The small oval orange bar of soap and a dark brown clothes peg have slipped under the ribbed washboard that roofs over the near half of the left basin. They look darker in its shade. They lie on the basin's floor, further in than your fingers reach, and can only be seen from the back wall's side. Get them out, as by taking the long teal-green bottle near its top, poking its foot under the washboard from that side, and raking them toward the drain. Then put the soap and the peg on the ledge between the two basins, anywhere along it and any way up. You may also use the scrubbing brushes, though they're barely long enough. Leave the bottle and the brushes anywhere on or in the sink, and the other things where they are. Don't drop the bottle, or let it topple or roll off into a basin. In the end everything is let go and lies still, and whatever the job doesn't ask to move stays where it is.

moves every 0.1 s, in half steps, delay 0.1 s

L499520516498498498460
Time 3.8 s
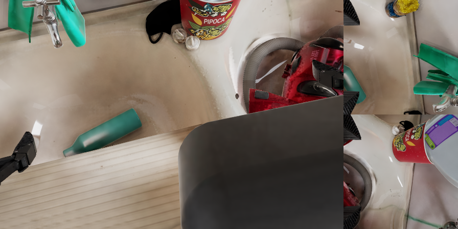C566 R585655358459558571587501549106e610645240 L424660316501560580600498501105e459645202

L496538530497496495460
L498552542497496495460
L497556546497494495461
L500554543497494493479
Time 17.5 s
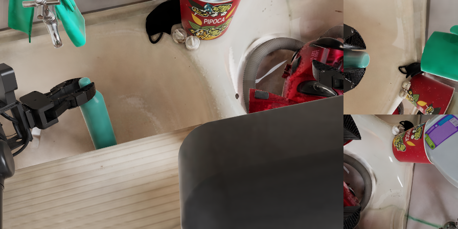C566 R585655358459558571587501549106e610645240 L452693359568537564573460445030e436642241

L456510465483498495490e507504503
L473506481489498496490e504502503
L491502492e502500502
hold
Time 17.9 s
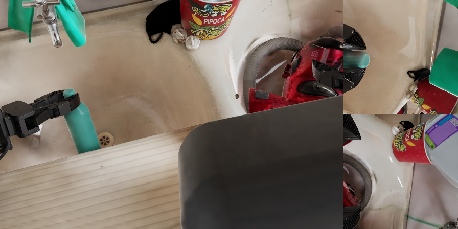C566 R585655358459558571587501549106e610645240 L445695353569541560572453449030e437643242

hold
hold
hold
hold
hold
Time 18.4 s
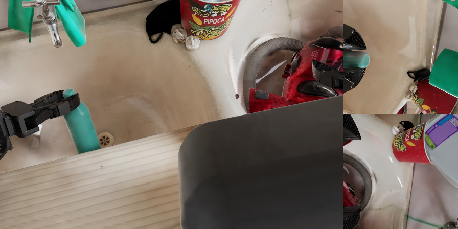C566 R585655358459558571587501549106e610645240 L445695353569541560572453450030e437643242

L493510493490500498490
L487520485481500494490
L481532480472500495490
L480540478467500494490
L488546479465502491490
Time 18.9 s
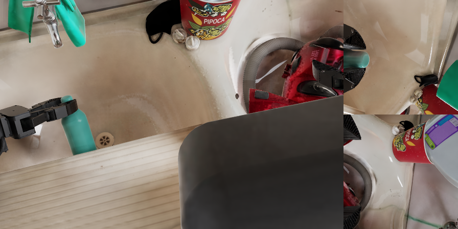C566 R585655358459558571587501549106e610645240 L443700350570547553570443458030e434640246

L493548482465500491490
L502546480469500494490
L504542478472500495490
L510540471479500494490
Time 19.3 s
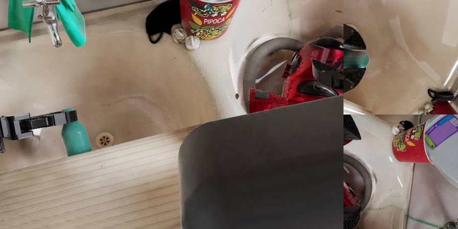C566 R585655358459558571587501549106e610645240 L441709345573554541567431472030e432636255

L509538465481500494490
L510534459486500497490
L509528461
L505516474502500500490
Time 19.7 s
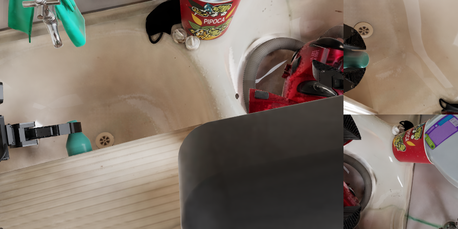C566 R585655358459558571587501549106e610645240 L444715339575556535565427479030e433636257

L500506490508500501490
L495486515517500505490
L491478527521500506490
L490472529523500506490
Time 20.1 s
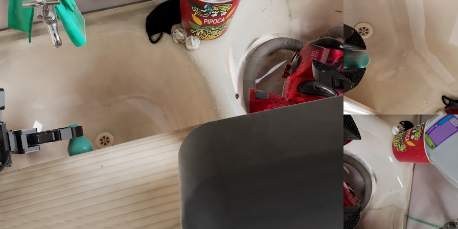C566 R585655358459558571587501549106e610645240 L444715339574555540566430473030e434638252

L491472525523500506490
L495472517526500505490
L495472513525498507490
L496476509525498507490
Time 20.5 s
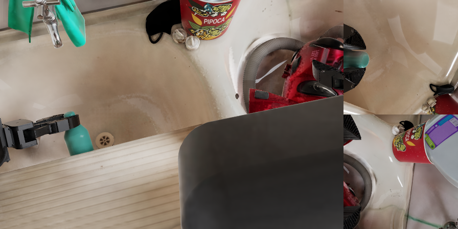C566 R585655358459558571587501549106e610645240 L442709344572550549569439462030e434640247

L498476510526500505490
L499480506525500507490
L499482506525500507490
L499482504524500504490
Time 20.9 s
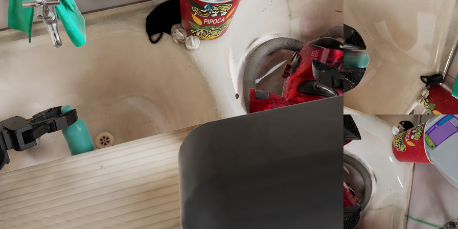C566 R585655358459558571587501549106e610645240 L442704347569543558572450451030e436642241

L499482504524498504490
L499480504523498506490
L500480502523500506490
L500470502516500503490
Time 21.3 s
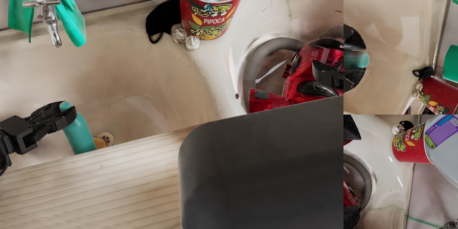C566 R585655358459558571587501549106e610645240 L442699348568536564574462444030e438644237

L500462502508500501490
L500464502
L496472501500500500490
L498488498
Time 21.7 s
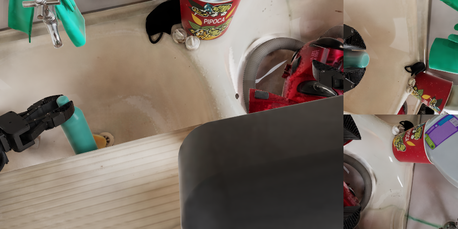C566 R585655358459558571587501549106e610645240 L442693348568533566574466441030e438644234

L498494500
hold
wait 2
L524502511494502499490
L551502522490504498490
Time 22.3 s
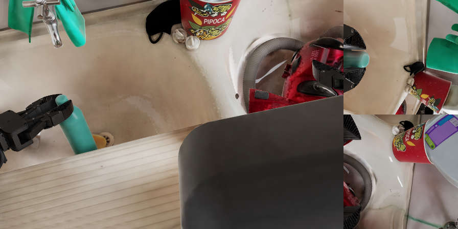C566 R585655358459558571587501549106e610645240 L442692348568534566574465442030e438644234

L572498530491508496490
L574498530491508496490
L572500530490508498490
L545496521494506499490
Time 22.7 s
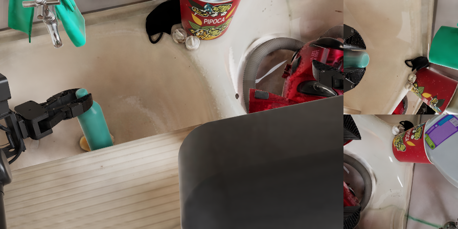C566 R585655358459558571587501549106e610645240 L455693353571537560570458442030e440645239

L546502517490504498490
L558512517483506495490
L556506517489506496490
L533522500483504495490
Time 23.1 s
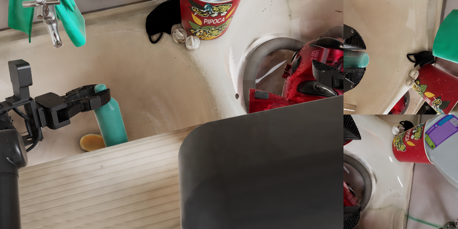C566 R585655358459558571587501549106e610645240 L465694356574540554567452444030e442645244

L519544483471502492490
L518554479463502491490
L512554480463500491490
L507550483467500492490
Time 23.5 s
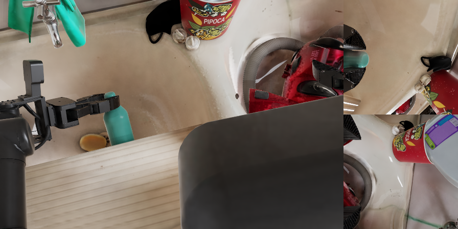C566 R585655358459558571587501549106e610645240 L469702353577546544564438455029e443644251

L508548481469502492490
L508540477477502494490
L510536471482500497490
L510532467488500498490
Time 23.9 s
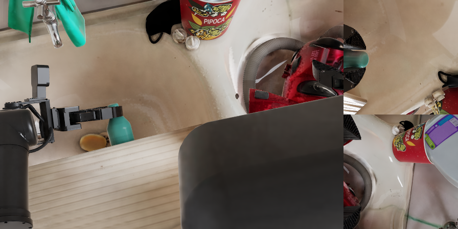C566 R585655358459558571587501549106e610645240 L470711349579550535560427467029e443641258

L510530467492500499490
L505514485500500500490
L499498506510500502490
L495478528519500506490
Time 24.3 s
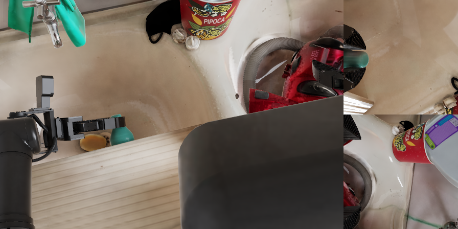C566 R585655358459558571587501549106e610645240 L471715345580550534560426469029e443642256

L494474533523500506490e490500486
L494470529526500505490e490502480
L492474519525502507490
L497474514525500507490
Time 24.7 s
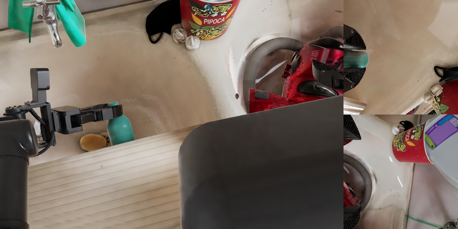C566 R585655358459558571587501549106e610645240 L470709352578547542563435457029e442643252

L497474516525500507490
L498476512525500507490
L496480509525500507490
L497484507525500507490
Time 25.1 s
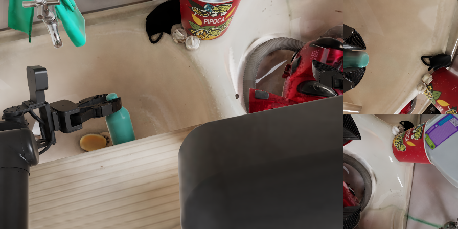C566 R585655358459558571587501549106e610645240 L469704355576542550565447446029e443645247

L497484507525500507490
L499482508523500506490
L500480508522500504490
L501470506516500503490
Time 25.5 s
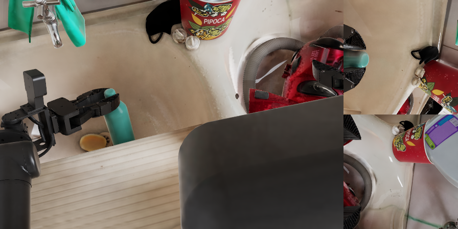C566 R585655358459558571587501549106e610645240 L469700356574536557567460438029e443646243

L499462504508500501490
L500462502
L500470502500500500490
L500486500
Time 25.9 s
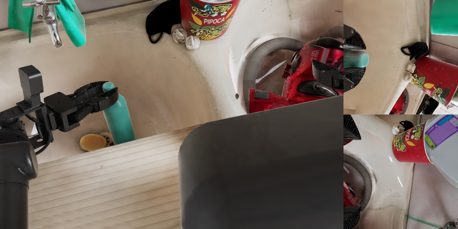C566 R585655358459558571587501549106e610645240 L469693357574534559568464436029e443646241

L498496502
hold
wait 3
L507476495506500503490
L514452490511500504490
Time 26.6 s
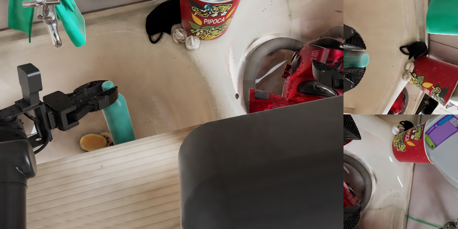C566 R585655358459558571587501549106e610645240 L469691357573534559568464436029e443646239

L523424484517500505490
L528412481519500506490
L535400478523502506490
L535398476523502508490
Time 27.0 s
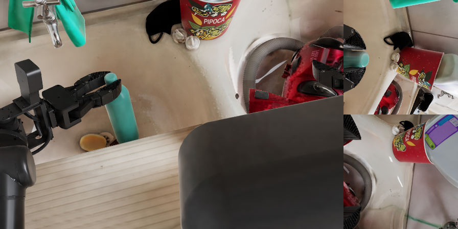C566 R585655358459558571587501549106e610645240 L473676355572529563569475432029e443647231

L543402476521504506490
L553408477517506505490
L565416478514508503490
L575418478512510502490
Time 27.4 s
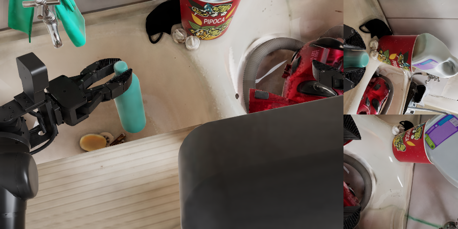C566 R585655358459558571587501549106e610645240 L482657350573524564568488428029e444647225

L584422477508512501490
L586422478508514500490
L583422479510514500490
L584426477508514501490
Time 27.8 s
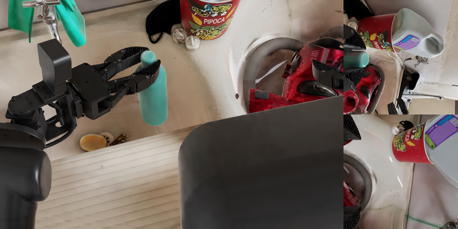C566 R585655358459558571587501549106e610645240 L498642346578521559562492422029e445647226

L577442472506512501490
L569456466506510499490
L559472466504508501490
L558482462502508500490
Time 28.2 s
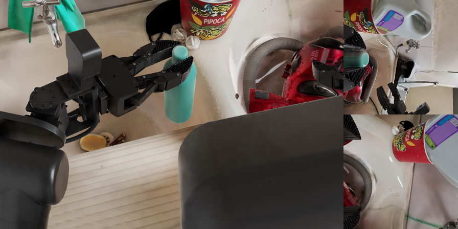C566 R585655358459558571587501549106e610645240 L512631340582519554556496417029e446648229

L559488458502506500490
L562490453500506500490
L562492451500508498490
L560490450500508498490
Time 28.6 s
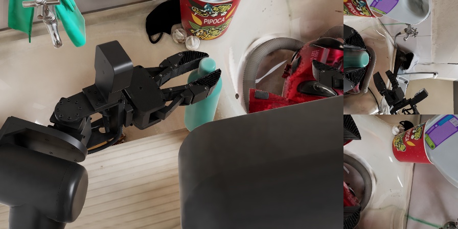C566 R585655358459558571587501549106e610645240 L523629332584519550552496415029e448648228

L560492450500506500490
L562492451500506500490
L563492449500508498490
L560492450500508498490
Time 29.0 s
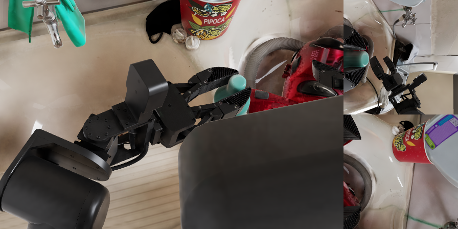C566 R585655358459558571587501549106e610645240 L535628323586519547548496412029e450649225

L558498454500508500490e498498498
L550500461500508500490e496498499
L541502465500506500490
L531500475
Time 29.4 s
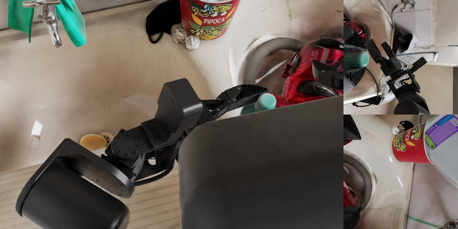C566 R585655358459558571587501549106e610645240 L545628315588519542544496410029e451649224

L526502479500504500490
L522504482
L517504487500504500490
L514502488
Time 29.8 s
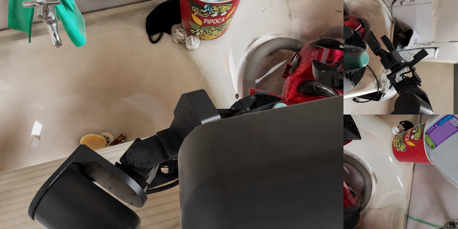C566 R585655358459558571587501549106e610645240 L550629311589520541542496409029e451649224

L514502490
L512502492502502498490
L512502492
L510506492
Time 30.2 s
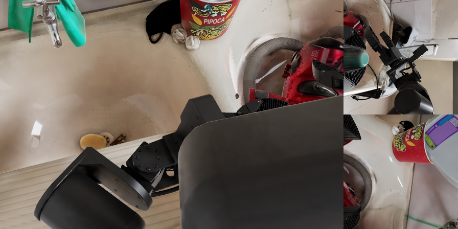C566 R585655358459558571587501549106e610645240 L552629309590519539540497409028e451649223

L510502492500502500490e493498505
L507502495e493498507
hold
hold
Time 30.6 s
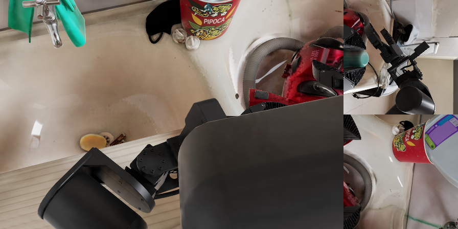C566 R585655358459558571587501549106e610645240 L553630308590519538539497408028e450649223

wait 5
L503504496
L507510493502502500490
L508518491502504500490
L505520493
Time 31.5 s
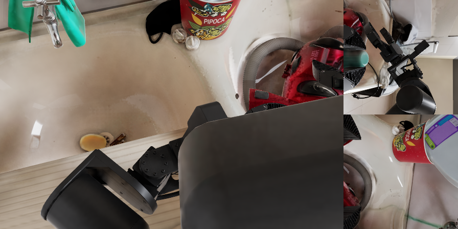C566 R585655358459558571587501549106e610645240 L554631308591518538539498408028e449648223

L503516494
L503510496
L500504498500502500534
L500502498500502500534
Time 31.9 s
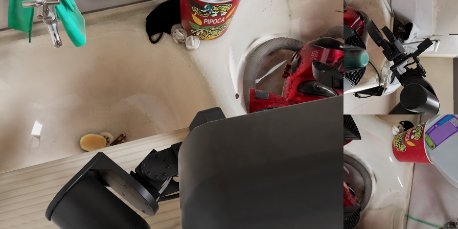C566 R585655358459558571587501549106e610645240 L555633307591518537538498408029e448648222

L498504500500500502531
L498506500500500502516
L498506500500500502505
hold
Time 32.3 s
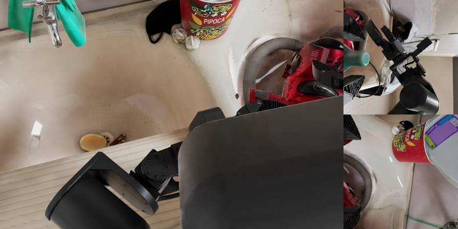C566 R585655358459558571587501549106e610645240 L555633307591518537538499407061e448648222

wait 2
L489490496
L479478494
L469464492
L465460491
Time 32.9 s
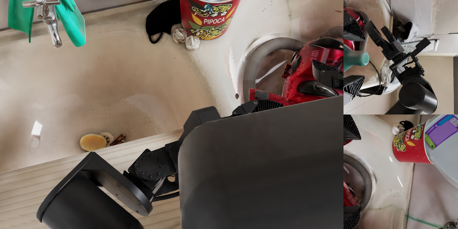C566 R585655358459558571587501549106e610645240 L552630306591519536537499407061e447647222

L472468495
L482478497
L492490499
L496494499
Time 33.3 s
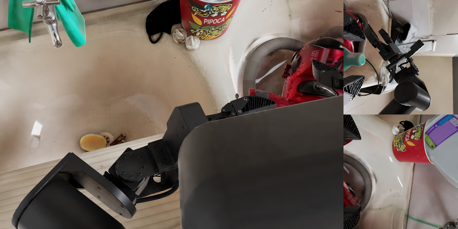C566 R585655358459558571587501549106e610645240 L548625305591519537538499407061e446647221

hold
hold
hold
hold
L482512507495494503490
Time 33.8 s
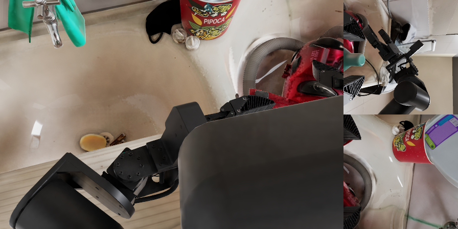C566 R585655358459558571587501549106e610645240 L547625305591519537538499407061e446647221

L463528515492486509490
L447538523492482513492
L443540524491480515500
L447536523493482513500
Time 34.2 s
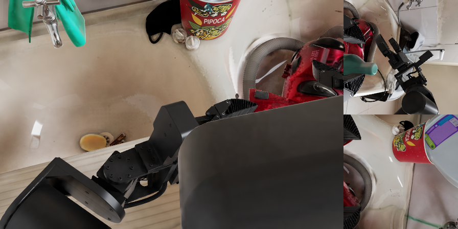C566 R585655358459558571587501549106e610645240 L540631308586527544546497411053e445646218

L447536521493482513500
L443542524491480515500
L443540524491480515500
L442538526492480513500
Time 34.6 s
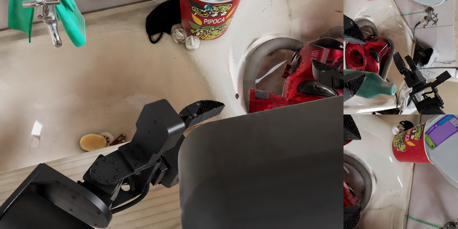C566 R585655358459558571587501549106e610645240 L529639312576538552558497418052e444645216

L440538525492480513500
L443540524491480515500e491496504
L444542526491482515500e488498510
L444542528492484513500
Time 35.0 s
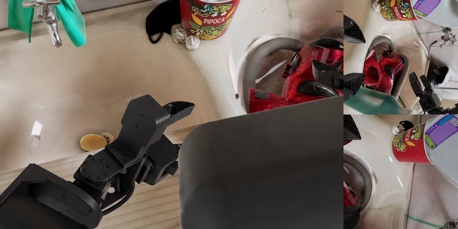C566 R585655358459558571587501549106e610645240 L518647317565548559568497427052e443645216

L443544530492484513500
L449546533492486511500
L454548536492490509500
L454552536492492509500
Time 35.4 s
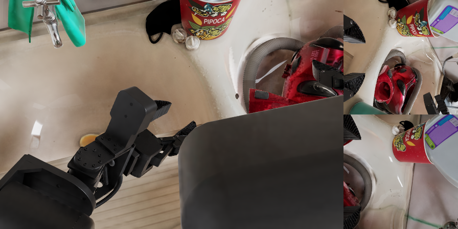C566 R585655358459558571587501549106e610645240 L508656322555556562575499434052e442645218

L458552537494496509500e471490525
L462554540494498509500e470490529
L460556541492498509500
L477534524495498503500
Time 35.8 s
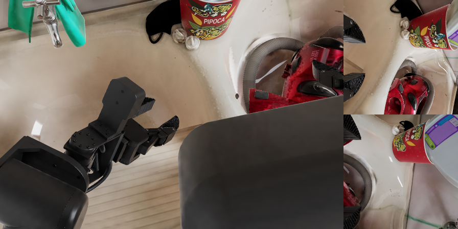C566 R585655358459558571587501549106e610645240 L500667329550563560577500436052e438643222

L477532526495498503500
L472544531495500505500
L462556540492498509500
L477536524495498505500
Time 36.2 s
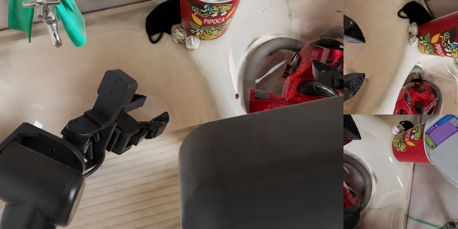C566 R585655358459558571587501549106e610645240 L494675335547566558578499437052e436643227

L479532527495500503500
L474544532495500505500
L460556539494498509500
L477534522495500505500
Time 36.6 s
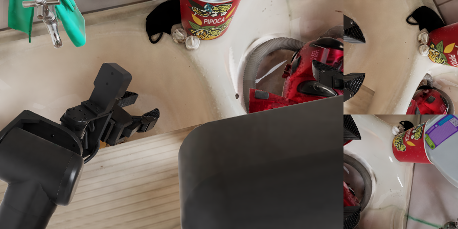C566 R585655358459558571587501549106e610645240 L489683341545570555578500437052e434642232

L475534524495500503500
L469546533493500505500
L460558537492498509500
L477532526497498506500
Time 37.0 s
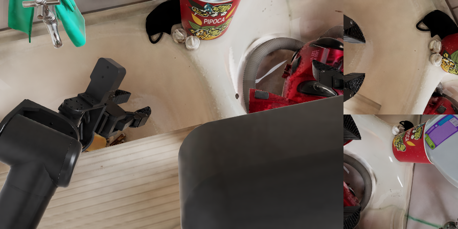C566 R585655358459558571587501549106e610645240 L484692346542574552578499438052e433641237

L478536518495500505500
L472550521490504508500
L463558524488502510500
L462556517487504514500
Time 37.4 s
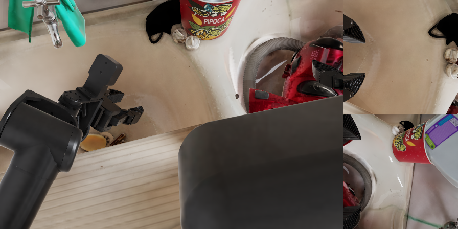C566 R585655358459558571587501549106e610645240 L478701350539579548578500437052e433640243

L462560507485508515500
L463558503485508515500
L460560498483510515500
L462562495483512515500
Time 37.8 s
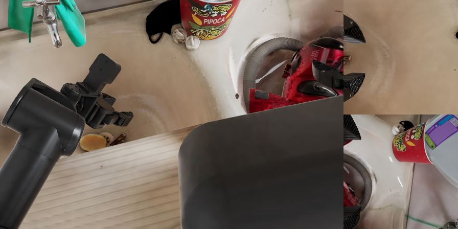C566 R585655358459558571587501549106e610645240 L471713351533587537575500433052e432637252

L464558495485510515500
L472558485484514511500
L477556479484516509500
L475552479486514510500
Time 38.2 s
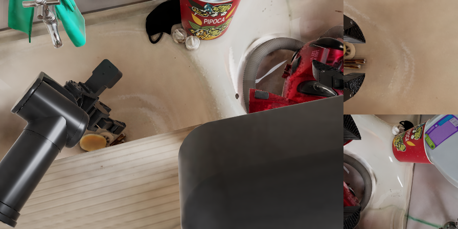C566 R585655358459558571587501549106e610645240 L465725349528593523568497427052e433635260

L486532489493510505500
L490526488493510503500
L490526486493510503500
L490524486493508503500
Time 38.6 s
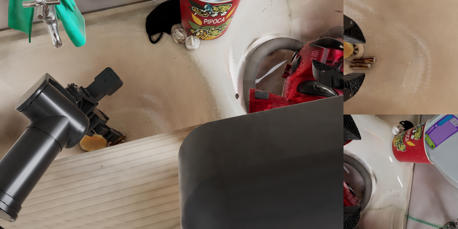C566 R585655358459558571587501549106e610645240 L463732345527595515562494422052e434634263

L492520488496506501500
L494516491496506501500
L496514491496506501500
L496506497
